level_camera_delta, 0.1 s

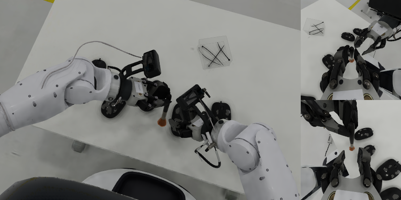R 73 971 278, -67 60 44, 70 31 64, 39. L 42 935 321, 89 46 -4, 12 -30 -95, 13. Camera 1121, 0 95 32, 100 0 0

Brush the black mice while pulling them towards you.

R490502510500500499499 L500500500500500500487
